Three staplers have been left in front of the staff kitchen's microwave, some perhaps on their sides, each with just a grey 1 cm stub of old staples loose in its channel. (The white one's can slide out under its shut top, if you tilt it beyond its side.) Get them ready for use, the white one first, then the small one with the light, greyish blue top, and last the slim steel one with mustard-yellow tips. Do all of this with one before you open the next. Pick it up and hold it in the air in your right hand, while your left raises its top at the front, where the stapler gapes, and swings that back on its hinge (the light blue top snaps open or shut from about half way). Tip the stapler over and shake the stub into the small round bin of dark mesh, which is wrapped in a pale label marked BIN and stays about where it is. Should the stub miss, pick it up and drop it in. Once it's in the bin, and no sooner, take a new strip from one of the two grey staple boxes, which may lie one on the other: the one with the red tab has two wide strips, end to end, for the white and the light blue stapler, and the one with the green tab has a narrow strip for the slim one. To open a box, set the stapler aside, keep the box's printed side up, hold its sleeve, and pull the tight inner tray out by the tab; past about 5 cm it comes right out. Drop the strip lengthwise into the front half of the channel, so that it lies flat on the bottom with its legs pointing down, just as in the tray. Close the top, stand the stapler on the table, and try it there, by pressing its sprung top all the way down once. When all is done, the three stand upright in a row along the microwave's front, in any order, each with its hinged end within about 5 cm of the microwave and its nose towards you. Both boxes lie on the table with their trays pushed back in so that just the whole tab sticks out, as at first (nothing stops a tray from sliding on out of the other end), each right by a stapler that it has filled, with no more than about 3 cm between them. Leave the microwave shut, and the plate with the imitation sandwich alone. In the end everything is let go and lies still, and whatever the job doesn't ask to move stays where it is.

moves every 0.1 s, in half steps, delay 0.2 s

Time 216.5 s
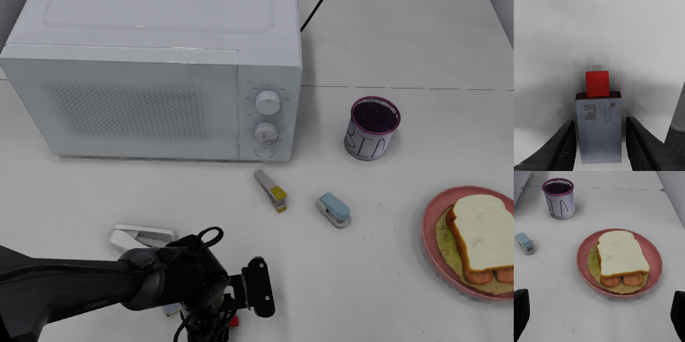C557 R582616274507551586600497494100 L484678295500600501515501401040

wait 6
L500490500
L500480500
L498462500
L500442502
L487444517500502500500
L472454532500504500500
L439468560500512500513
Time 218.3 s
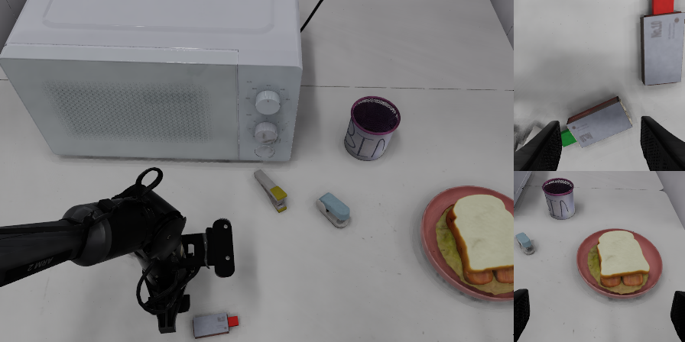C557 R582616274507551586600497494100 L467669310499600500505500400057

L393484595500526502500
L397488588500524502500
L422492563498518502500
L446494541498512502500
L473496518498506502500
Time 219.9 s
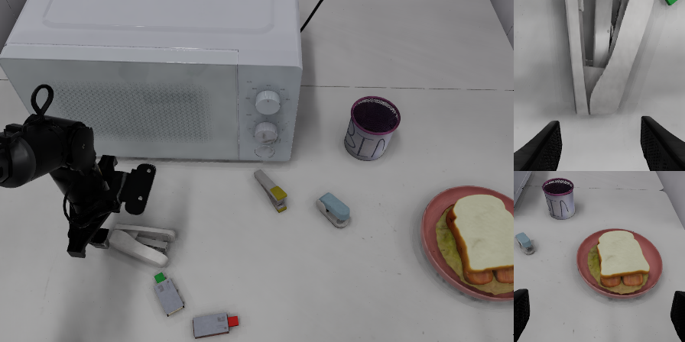C557 R582616274507551586600497494100 L443667331500600500487500401057

hold
L500506500
L498512502498500496500
L498526504
L498536506
L504542506
L508546506
L508540500
L506532498
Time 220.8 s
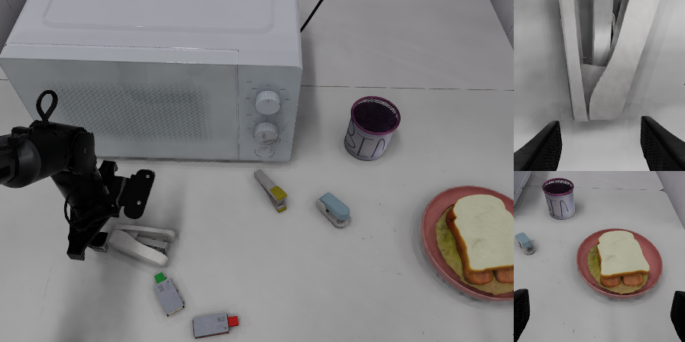C557 R582616274507551586600497494100 L441673332500600498486498401057

L506520496
L506512496
L506506496
L506506496
L506506496
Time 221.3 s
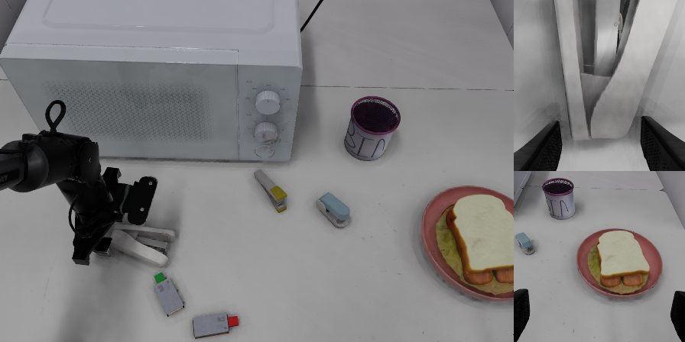C557 R582616274507551586600497494100 L441677332500600499486499401057

L506504496
L504502498500500496469
L502502498500500498469
L500500500500500498483
L500500500500500500491
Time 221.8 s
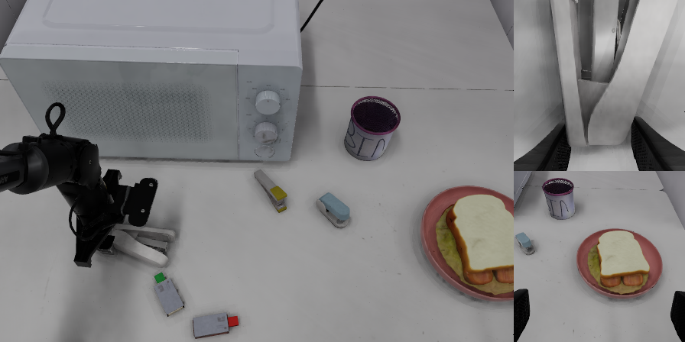C557 R582616274507551586600497494100 L442677331501600499486499401039

L500500500500500500491
L500500500500500500491
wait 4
R490500507502486496460 L500490500
R481500511504474494460 L498480500
R459502524509448485465 L517464489498494494490
R444502535515430475484 L535448482495490486490
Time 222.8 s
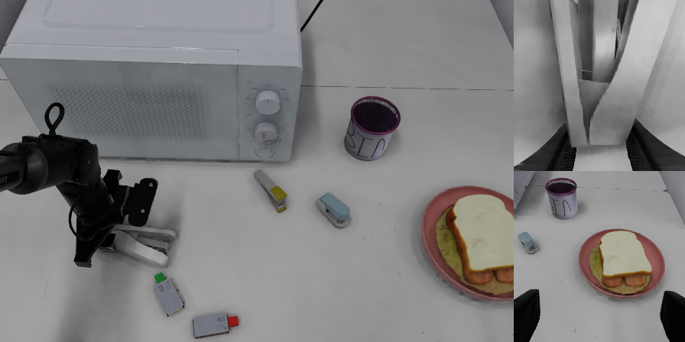C557 R581617274504551586600497498075 L442677331502600499486499401036

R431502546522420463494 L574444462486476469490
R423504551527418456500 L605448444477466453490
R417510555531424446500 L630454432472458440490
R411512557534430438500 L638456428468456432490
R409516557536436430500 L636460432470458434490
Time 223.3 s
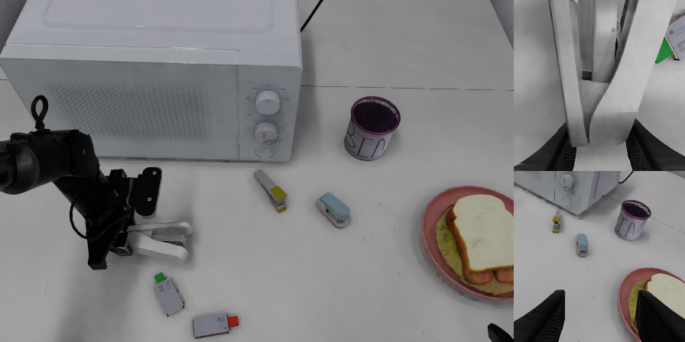C557 R565619282465546582581472551049 L456670324524597491504490401036

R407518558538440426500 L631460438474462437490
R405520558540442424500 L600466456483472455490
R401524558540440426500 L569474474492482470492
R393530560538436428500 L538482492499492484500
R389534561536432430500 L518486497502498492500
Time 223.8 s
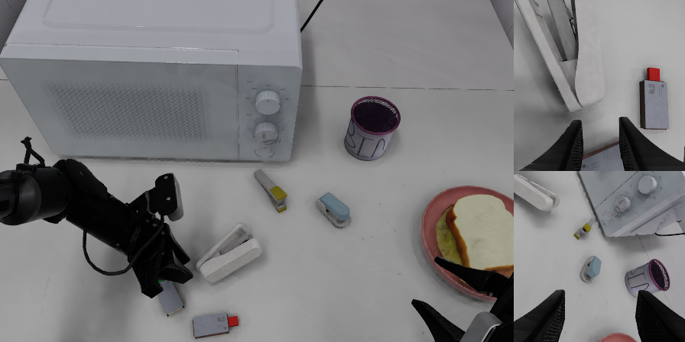C557 R548623293456548576535431564049 L477666312558580486522468408025

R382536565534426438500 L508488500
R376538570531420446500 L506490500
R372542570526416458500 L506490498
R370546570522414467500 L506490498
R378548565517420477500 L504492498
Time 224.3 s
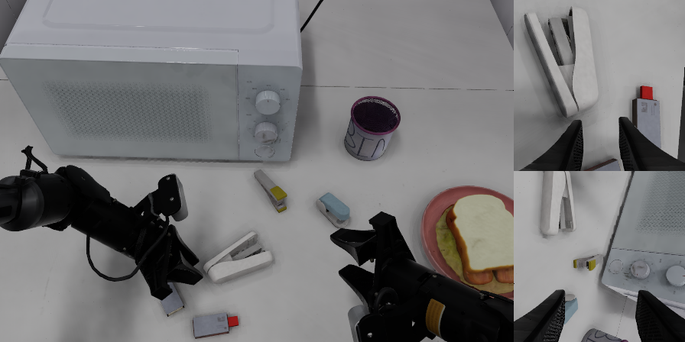C557 R525633306446557562468418548049 L480665312562578488524467409025

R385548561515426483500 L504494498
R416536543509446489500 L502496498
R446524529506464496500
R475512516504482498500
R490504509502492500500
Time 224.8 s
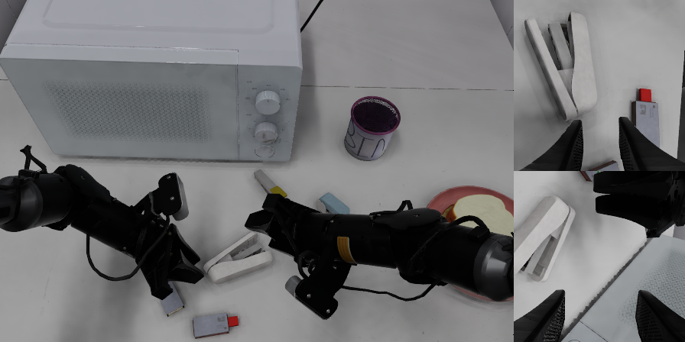C557 R502644318430562536439422516049 L480664312562577489523468408025

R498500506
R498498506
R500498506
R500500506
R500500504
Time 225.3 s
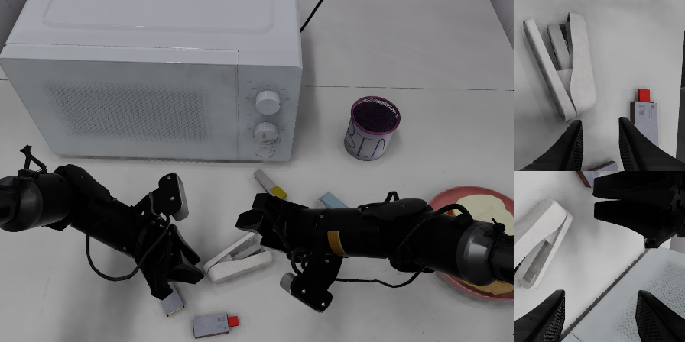C557 R500645319429562533438423512049 L480664312563577488523467408025

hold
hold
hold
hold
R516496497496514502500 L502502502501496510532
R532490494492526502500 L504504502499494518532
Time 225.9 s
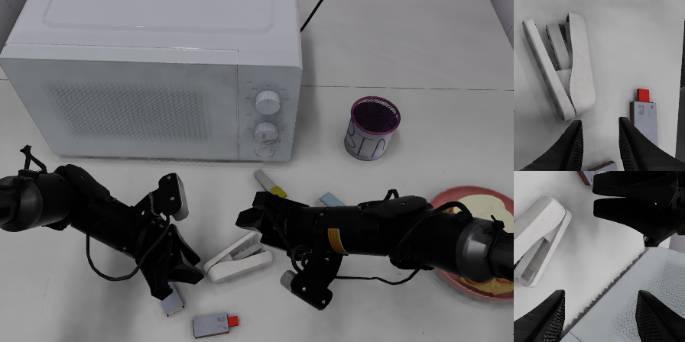C557 R500645320429562533438422511049 L480664311563577488523467408025

R563484484484554507500 L506508506500486534518
R589480479477578509500 L507510514505480548500
R599482476469592514500 L507508522507476554500
R601484476463596518500 L505506524509474554500
R599488474459596520500 L505506524509472556500
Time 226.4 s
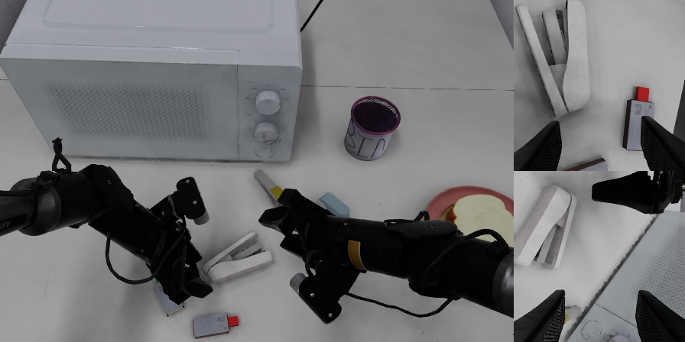C557 R511641317441563550451422539049 L482665310544589490536472411057

R595492472453594523500 L507508524509472558500
R590498469449590525500 L507510524507474554500
R586500465445586525500 L503514518507476550500
R578496467446584527500 L499512514506484534500
R572492468446582529500 L499508512505492520500
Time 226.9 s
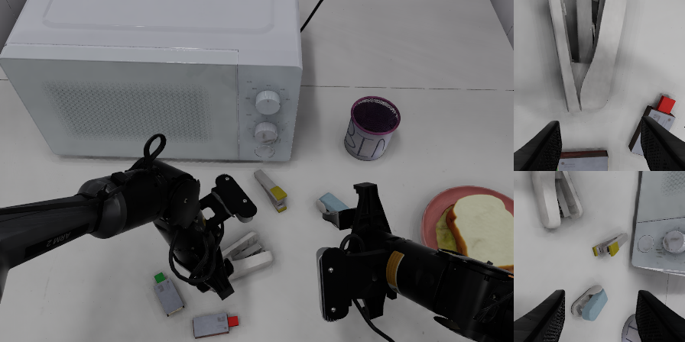C557 R528638314465571561496434575049 L485665312512599498556491417057

R572494468446584531500 L499506512505498510500
R570496466444582531500 L501504512
R570496466446582533500 L503504512
R568496464446582535500 L503504512
R558498464454572533500 L502504508
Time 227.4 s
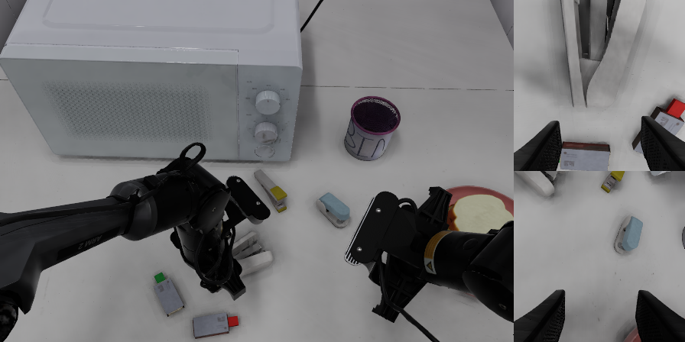C557 R544637310482586547554469578049 L484666313500600499560500420057

R548496465462562528500 L502502506
R525496474477536517500 L502500504
R509496481489518511500
R499496488494506504500
R499496490
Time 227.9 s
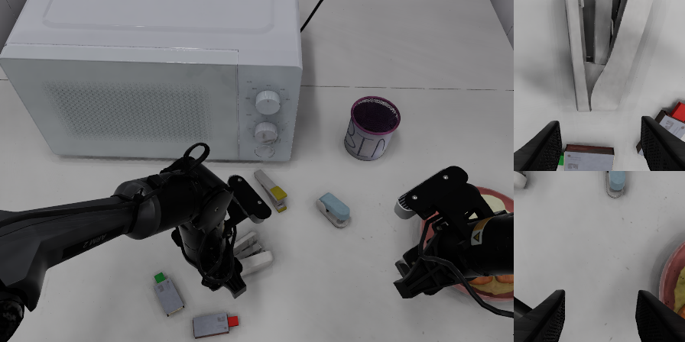C557 R555637305483593531586499551049 L484667314499600500560501420057

R499496490
R497498490
R498498492
R498498494
R498498496
